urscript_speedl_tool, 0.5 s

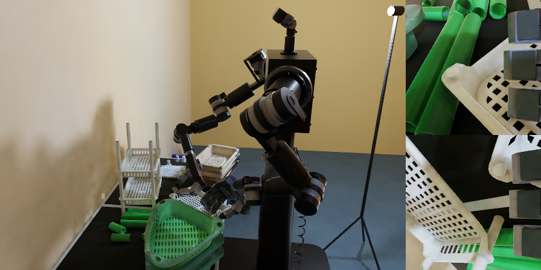R -122 857 1584, -89 45 0, -7 -14 99, 42, tips -112 -63 133, -109 -112 133, -85 -131 134, -61 -149 126. L 61 893 1403, -56 54 -62, -73 3 69, 36, tips -111 66 130, -104 107 130, -80 126 132, -57 145 124. Camera 920, 0 34 94, 100 0 0

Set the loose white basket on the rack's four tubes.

speedl(in_tool([-0.048, -0.009, 0.023, 0.00, 0.01, -0.01]), a=5) # right
rq_move(207) # right
set_thumb([0.000, -0.011, -0.008]) # right
set_index([0.019, 0.026, -0.020]) # right
set_middle([0.024, 0.033, -0.016]) # right
set_ring([0.024, 0.035, -0.015]) # right
speedl(in_tool([-0.012, 0.001, -0.006, -0.02, 0.01, 0.02]), a=5) # left
rq_move(221) # left
set_thumb([0.000, 0.010, -0.008]) # left
set_index([0.018, -0.024, -0.015]) # left
set_middle([0.025, -0.035, -0.018]) # left
set_ring([0.022, -0.034, -0.017]) # left
